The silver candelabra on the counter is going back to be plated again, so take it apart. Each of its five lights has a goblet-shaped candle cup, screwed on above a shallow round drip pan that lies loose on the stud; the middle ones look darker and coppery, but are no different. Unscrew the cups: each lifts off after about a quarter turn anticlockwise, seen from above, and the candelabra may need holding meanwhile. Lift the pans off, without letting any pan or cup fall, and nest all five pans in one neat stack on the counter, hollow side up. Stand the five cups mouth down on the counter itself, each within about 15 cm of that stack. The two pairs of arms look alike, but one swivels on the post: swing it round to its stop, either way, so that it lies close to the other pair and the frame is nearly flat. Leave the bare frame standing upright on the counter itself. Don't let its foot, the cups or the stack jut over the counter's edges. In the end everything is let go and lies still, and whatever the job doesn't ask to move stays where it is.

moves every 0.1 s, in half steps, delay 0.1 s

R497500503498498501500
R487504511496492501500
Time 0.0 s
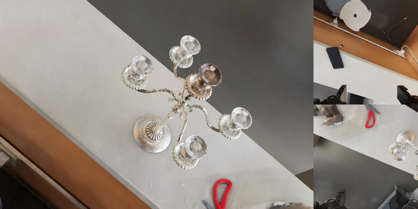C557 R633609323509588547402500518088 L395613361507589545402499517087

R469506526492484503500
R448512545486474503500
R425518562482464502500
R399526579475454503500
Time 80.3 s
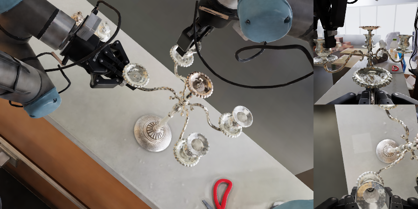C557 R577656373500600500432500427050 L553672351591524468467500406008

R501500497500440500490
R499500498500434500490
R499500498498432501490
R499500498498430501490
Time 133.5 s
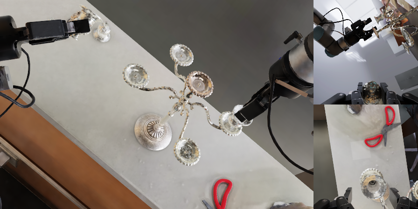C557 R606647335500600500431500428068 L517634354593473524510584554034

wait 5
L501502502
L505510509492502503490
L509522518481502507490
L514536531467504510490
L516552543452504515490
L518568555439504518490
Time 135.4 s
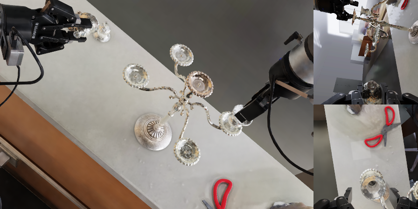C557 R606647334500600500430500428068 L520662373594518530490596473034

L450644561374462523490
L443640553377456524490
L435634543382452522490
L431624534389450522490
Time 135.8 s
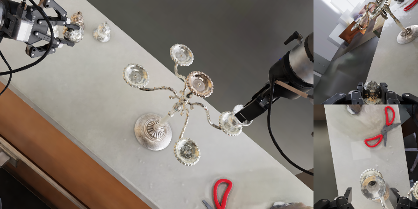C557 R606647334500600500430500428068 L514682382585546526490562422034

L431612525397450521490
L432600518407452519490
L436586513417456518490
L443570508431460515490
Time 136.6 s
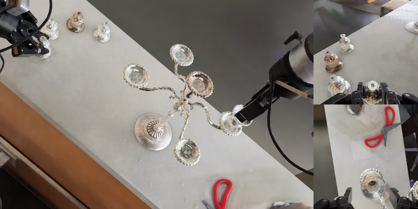C557 R606647334500600500430500428068 L501702385570570514516504401034

L494504502492496501490
hold
hold
hold
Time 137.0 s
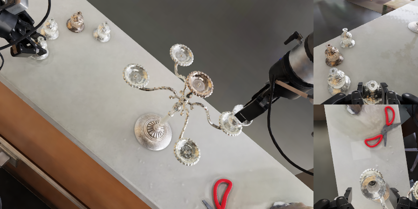C557 R606647334500600500430500428068 L500704385569571513518500402034

hold
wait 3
L500508500
L500518500
L500522500
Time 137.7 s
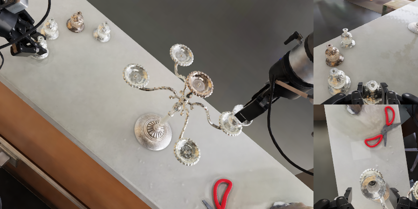C557 R606647334500600500430500428068 L500703385570571513518499402034

L500522500501500502528
L500516500501500502528
L500508500501500502528
L499504498500500500528
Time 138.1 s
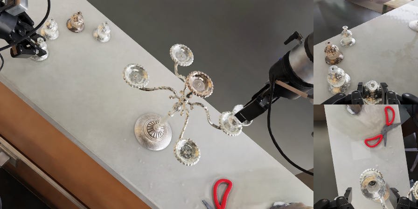C557 R606647334500600500430500428068 L500705386569571513519500402034

L497494497500500500528
L495484498500500500512
L492476496
L488468496
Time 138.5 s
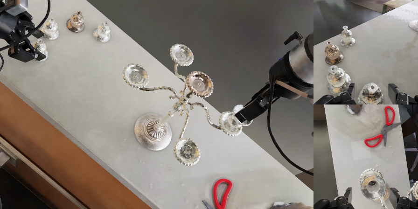C557 R606647334500600500430500428068 L500705386569571513519500402062

L486464497
L486464497
L486462497
L486462497
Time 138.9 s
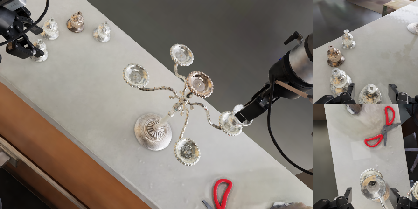C557 R606647334500600500430500428068 L498701385569571513519500402062

L488472496
L492480496
L495490498
L497494497
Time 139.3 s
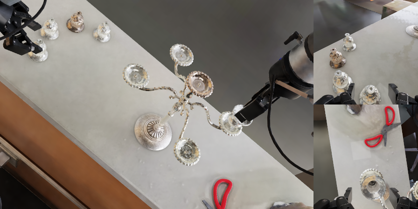C557 R606647334500600500430500428068 L497697385569571513519500402062

L497498499
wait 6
L528486494501504491500
L597452473500516472500
L681404436500536447500
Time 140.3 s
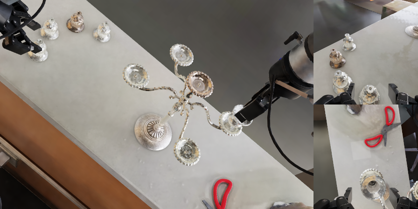C557 R606647334500600500430500428068 L498696385570570513518500402062

L747362384498558424500
L710380393497552435500
L708370354497564429500
L675382338497566433500
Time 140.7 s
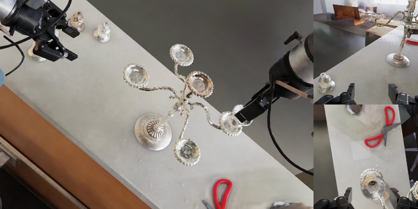C557 R606647334500600500430500428068 L522683375586550498500497400062

L638402347498560443500
L593432383498544460500
L554460425499528475500
L527480458500516487500
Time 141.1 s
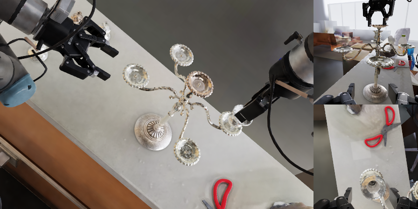C557 R606647334500600500430500428068 L539671358593528476475499403062

L514492480500508494500
L507498491
L505500496
hold
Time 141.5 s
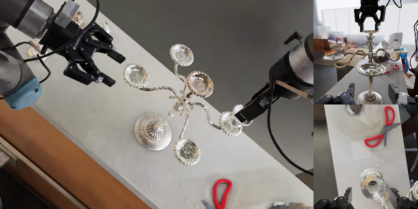C557 R606647334500600500430500428068 L542669354593525471471500404062

hold
hold
hold
hold
R499508498 L509504497500500500478
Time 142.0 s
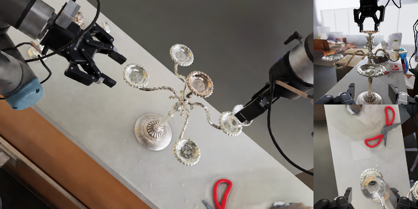C557 R606647334500600500430500428068 L542669354593524471470500405062

R499516496 L519506495500502500478
R497524492 L529508492500504500478
R497528492 L534510490
R497530491 L539510490500506500486
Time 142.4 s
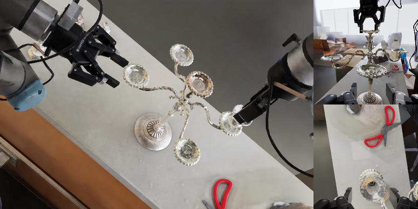C557 R606649334500600500430500428068 L544669354592524471470500405047

R497532492 L541512489
R498534494 L540512487
R499534496 L542512487
R499528498 L534510488
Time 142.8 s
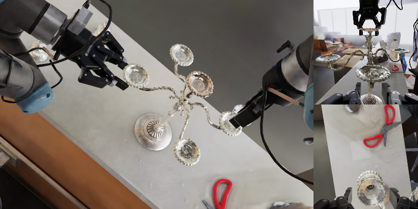C557 R606653333500600500430500428068 L549671352592524469468500405040

R500522500 L524506491
R500514500500500500460 L515504495500500500460
R500510500500500500460 L509502497500500500460
R500506500500500500460 L504500499500500500460
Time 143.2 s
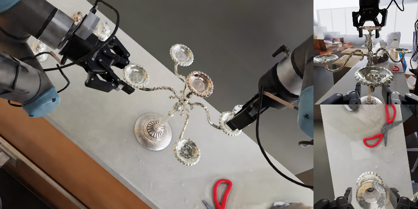C557 R606655333500600500430500428068 L552672351592524468467500405040

hold
R500502500500500500460 L500500500500500500468
R500502500500500500460 L500500500500500500484
R500502500500500500460 L500500500500500500493
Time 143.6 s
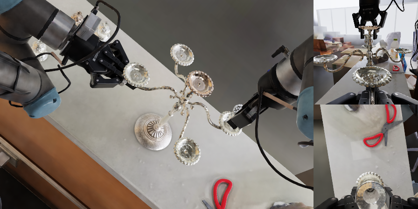C557 R606655333500600500430500428050 L553672351592524468467500405008

R500502500500500500460 L500500500500500500493
L500500500500500500493
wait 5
R499500498
R499500498498484501490
R499500498498466501490
R499500498498450501490
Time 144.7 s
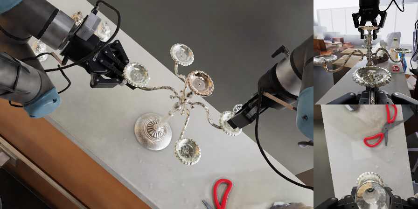C557 R606656333500600500433501426050 L553672351592524468467500405008

R499500498498440501490
R500500500500434500490
R500500500500432500490
R500500500500430500490
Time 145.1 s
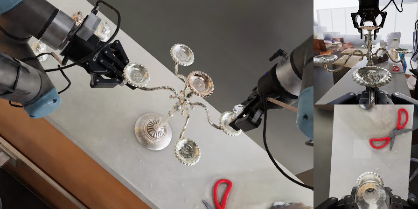C557 R606656333500600500450500413050 L553672351592524468467500405008

R500500500500430500490
R500500500500430500490
R500500500500430500490
R500500500500430500490
